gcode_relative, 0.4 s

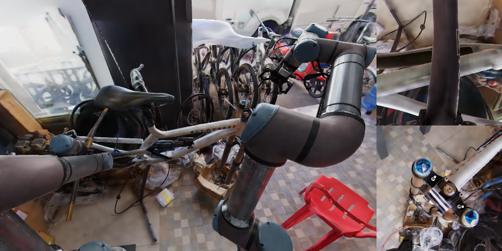R 602 -465 1299, 12 32 -94, 61 72 32, 87. L 542 534 1028, 51 21 -83, 1 97 25, 36. Camera -109 -28 1841, 69 -3 -72, -9 -100 -3

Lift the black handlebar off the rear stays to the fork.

T1 G91 G1 X-4.6 Y10.1 Z9.9 A1.9 B1.1 C-2.8 S47.6
T2 G91 G1 X0.2 Y1.5 Z15.5 A-0.5 B-0.1 C0.0 S0.0
